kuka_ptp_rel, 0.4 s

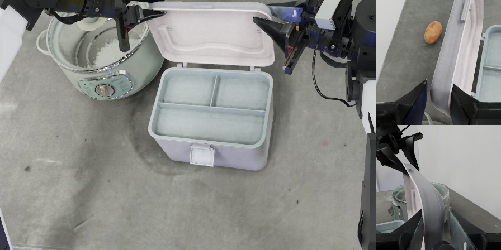R joints 3 112 71 46 -67 5, 478 -123 253, 36 93 2, 93 -36 -4, 24. L joints -20 121 130 -57 26 56, 491 55 268, 39 -62 -68, -92 -22 -33, 21. Camera 15 -194 818, 41 26 -88, 14 -96 -22

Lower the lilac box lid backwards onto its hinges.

R: PTP_REL {A1 0.03, A2 0.01, A3 0.04, A4 0.03, A5 0.09, A6 0.02}
R: GRIP(18.3)
L: PTP_REL {A1 -0.01, A2 0.01, A3 -0.03, A4 0.10, A5 -0.08, A6 -0.16}
L: GRIP(18.3)
